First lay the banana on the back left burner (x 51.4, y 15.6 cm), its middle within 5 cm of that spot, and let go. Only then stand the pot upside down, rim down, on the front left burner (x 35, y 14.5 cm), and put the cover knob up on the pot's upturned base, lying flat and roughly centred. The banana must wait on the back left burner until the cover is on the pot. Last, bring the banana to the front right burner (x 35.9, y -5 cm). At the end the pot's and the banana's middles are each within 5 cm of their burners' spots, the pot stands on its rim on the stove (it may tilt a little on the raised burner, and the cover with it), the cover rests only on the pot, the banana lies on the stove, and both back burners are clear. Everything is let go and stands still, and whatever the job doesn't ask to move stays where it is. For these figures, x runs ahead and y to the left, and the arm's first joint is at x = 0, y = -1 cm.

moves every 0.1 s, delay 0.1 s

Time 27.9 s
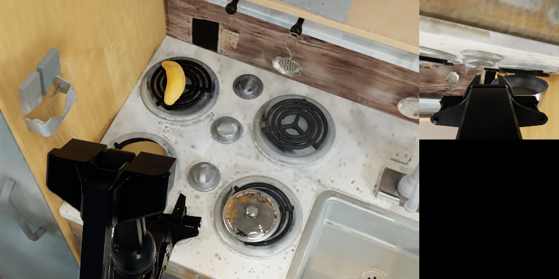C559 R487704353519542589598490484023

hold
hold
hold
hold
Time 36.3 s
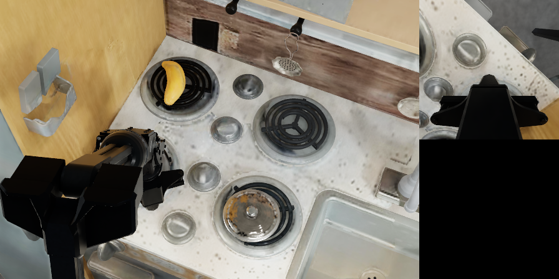C559 R477713353500600499596501528000

R492499510
R493498510
R495492506502499500514
R497487500503499500505
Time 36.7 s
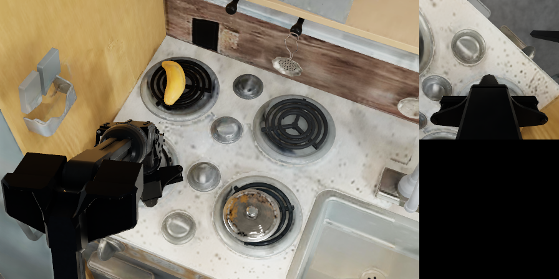C559 R476713354499600496596502527002

R508483495502503500505
R520480491502508500500
R534483491501515500516
R548486491500522500514
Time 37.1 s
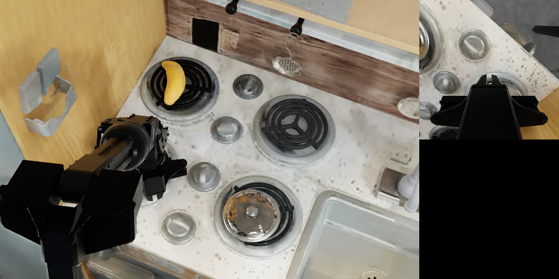C559 R480707354500600499598501522010

R553491492500524500517
R553493492501524500511
R550498491501522499510
R547502489500521500505
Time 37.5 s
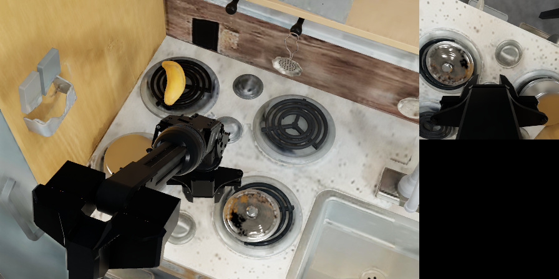C559 R500704352499600500600501491030

R538505488499517501500
R532505489499514500500
R517503494499508500500
R507501497
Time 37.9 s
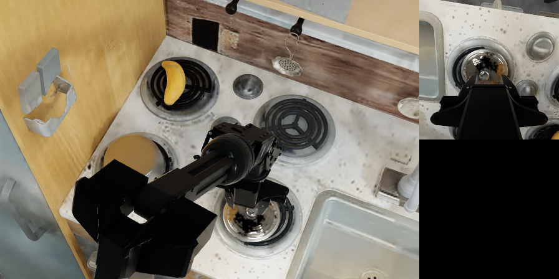C559 R514705349499600500595501470034

hold
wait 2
R500504499
R500508499
R500512500
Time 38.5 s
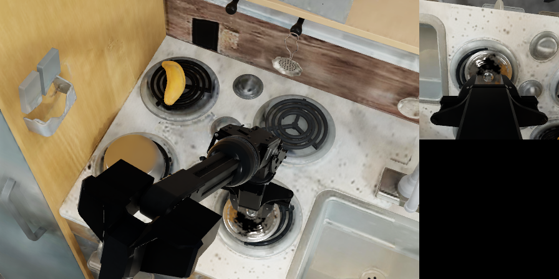C559 R515706349498600499595502469034

R501515500
R501514499
R500512499
R501507500501500499467
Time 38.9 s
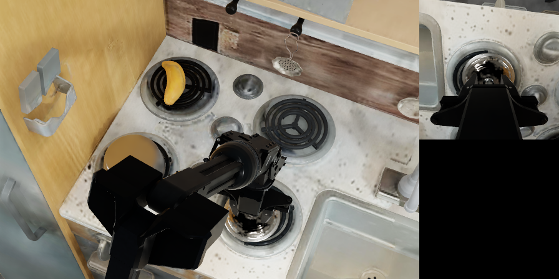C559 R515711349498600499595502469034

R501503500501500499467
R500502499500500500481
R500501500500500500485
R500501500500500500485
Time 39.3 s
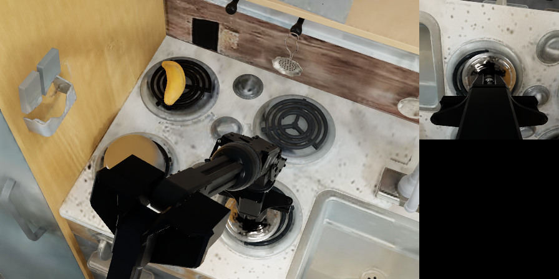C559 R516712349499600500595501469016

R500501499500500500485
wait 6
R497492501
R495484502500499500490
R484474507500495500490
R474466514501492499490
R462466521502487499490
R450470526501482499490
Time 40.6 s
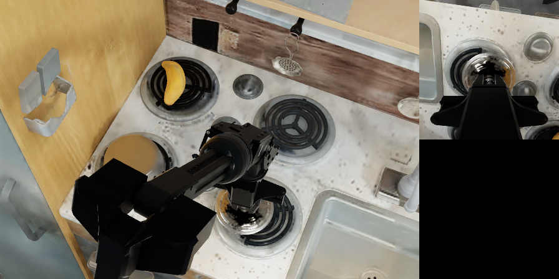C559 R511704351498600499596501472016

R443480528501479500490
R441487530501478500490
R442491529501479500490
R443495528501480500490
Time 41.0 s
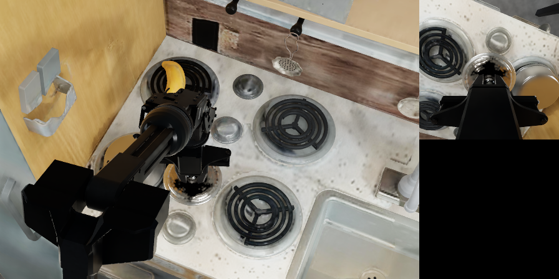C559 R491699359499600499600501496016

R450500523500483500490
R456504519500487500490
R467507513500491501490
R477507509500493501490
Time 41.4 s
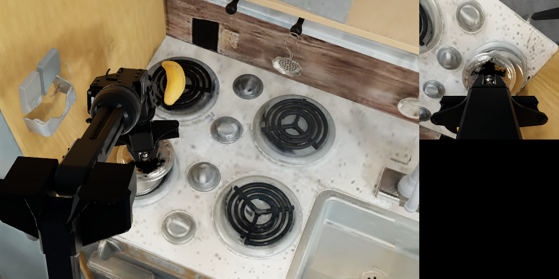C559 R474700367500600499599500515016

R487507505500496500490
R492505504
R494500504
R495498502
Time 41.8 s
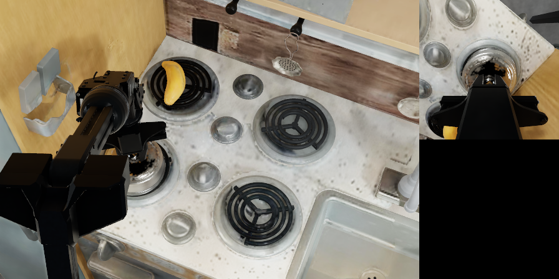C559 R471703367500600498598501519016

R495498502
R495498503
R495497503
R494498502
R495498502
R497498502
R498499501
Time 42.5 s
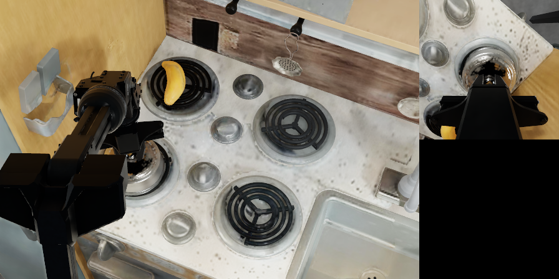C559 R470703367500600498598501520016

hold
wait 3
R501500500500501500517
R501500500500500500517
R501500500500500500513
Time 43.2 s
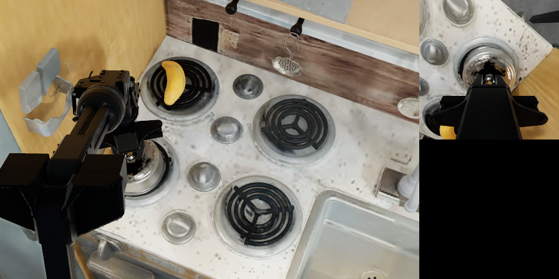C559 R469703368500600499598501520024

hold
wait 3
R502492502501501500507
R504484504501501500507
R510484516505502501512
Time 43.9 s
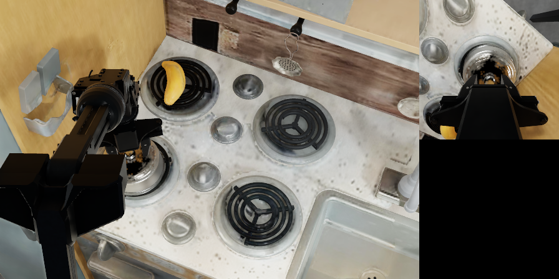C559 R469702369500600499598500520036

R517486529510504501509
R522496539512507501511
R526505545514509502507
R526513543511508503505
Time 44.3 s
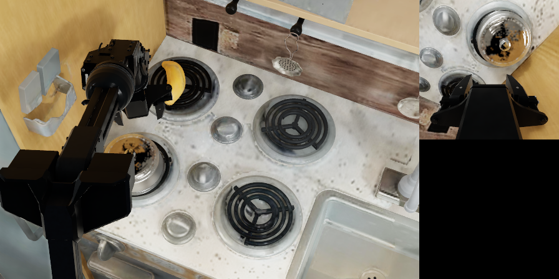C559 R474695383499599516599498515050

R525516540509506503500
R521517535508505502500
R520518531506505502500
R514515522503504502500
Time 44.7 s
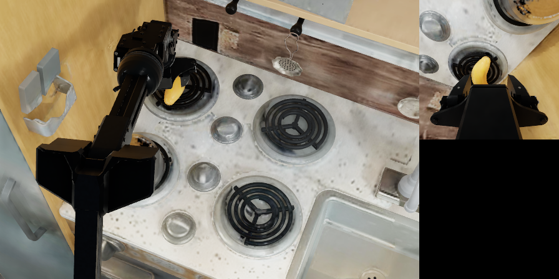C559 R482699402498595532600500508053

R511514514501503502500
R506509505
R504505499
R503503497
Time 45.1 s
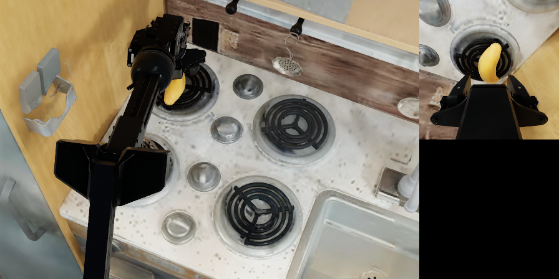C559 R484701407498594535600500506053

R501502498
R502503497
R502503497
R502502498
hold
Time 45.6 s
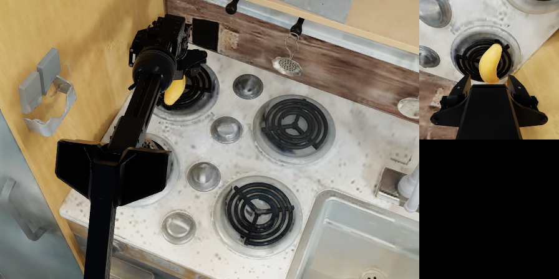C559 R485701407497594534600501505053

hold
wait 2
R499503501499500500500
R498508501498500500500
R498512502497500499500
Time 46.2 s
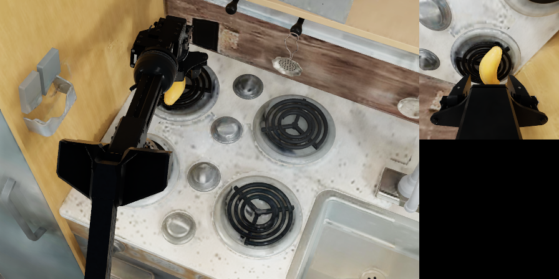C559 R485703406497594533600502505053

R497514502497500499500
R495515502497500499500
R495516502496500499500
R497512502496499499500
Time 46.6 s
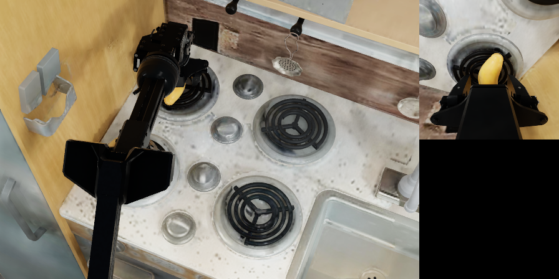C559 R485708407496596529600503503053

R498510502497499498500
R497506502499499498460
R497503501500499498460
R496499502500499498461
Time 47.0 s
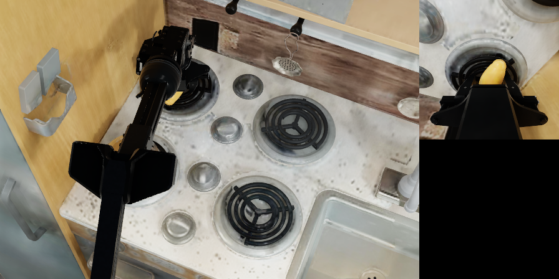C559 R485712407496597525600503502035

R496499502500498499469
R497499502501498499469
R497499501501499498469
R497499501
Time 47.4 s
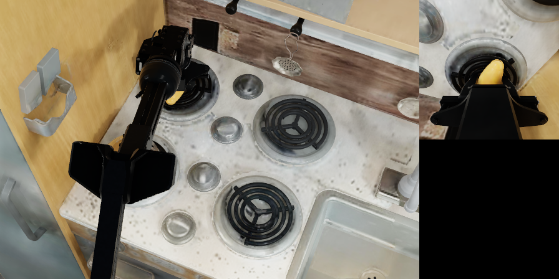C559 R485712407497597525600503502032

R497499502
R498500501
hold
hold
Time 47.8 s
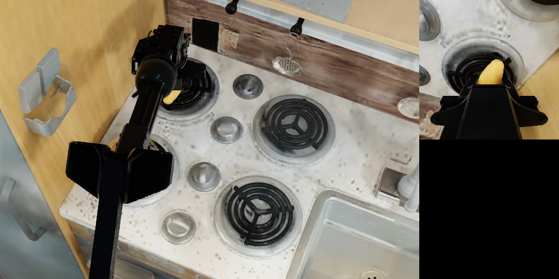C559 R484712407497597525600502503032

hold
R504492497
R506484493
R515481479500502500490
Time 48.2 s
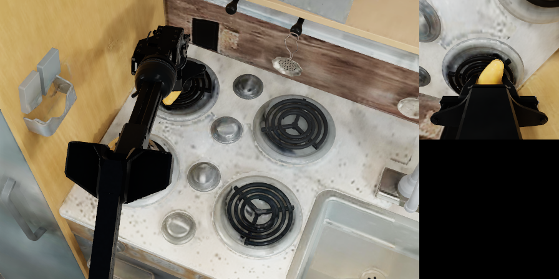C559 R484712406497597524600502503032

R523477470501504500490
R529479458501506501490
R537483452502508501490
R538489447501509501490
